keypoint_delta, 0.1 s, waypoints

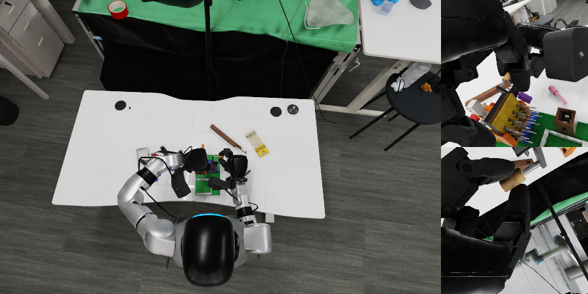R 1 981 330, -51 61 61, 0 -70 71, 13, tips 5 76 131, 4 97 126, -42 45 65. L -87 940 257, -1 99 10, -100 -1 2, 56, tips 10 -51 129, 9 -117 134, -36 -43 61. Camera 1091, 0 93 36, 100 0 0

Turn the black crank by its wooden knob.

R500499501500492507500511489i500500500 L485473501508505485519494497t500498500i500502500m500500500
